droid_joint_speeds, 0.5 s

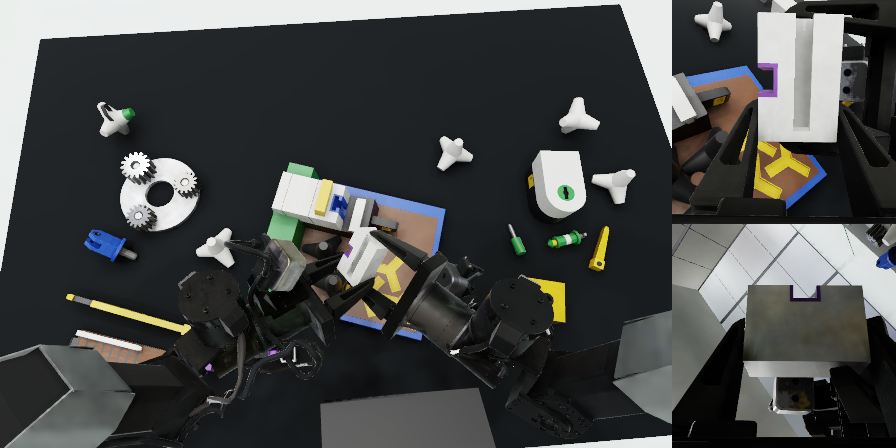R joints 53 98 -34 -73 -10 115, 341 -5 177, 70 68 -20, -60 42 -68, 64. L joints -44 96 -34 -65 -18 0, 328 11 166, 45 -87 -20, -78 -49 38, 41. Camera 230 41 677, 30 -2 -95, -7 -100 0

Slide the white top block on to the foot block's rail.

[0.00, 0.00, 0.00, 0.01, 0.00, 0.00, 0.76, 0.03, -0.06, 0.08, -0.02, -0.03, 0.00, 0.43]
